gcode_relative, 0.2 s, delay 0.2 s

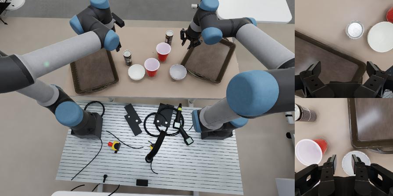R 432 -203 213, 7 12 -99, -55 -82 -14, 30. L 418 234 217, 0 0 -100, -71 -71 0, 85. Camera -225 23 988, 38 0 -93, 1 -100 0

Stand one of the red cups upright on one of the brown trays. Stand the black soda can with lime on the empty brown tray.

T1 G91 G1 X7.9 Y17.0 Z-14.8 A0.3 B-0.4 C0.5 S29.9
T2 G91 G1 X6.4 Y-14.0 Z-14.0 A0.4 B0.4 C-0.5 S84.9
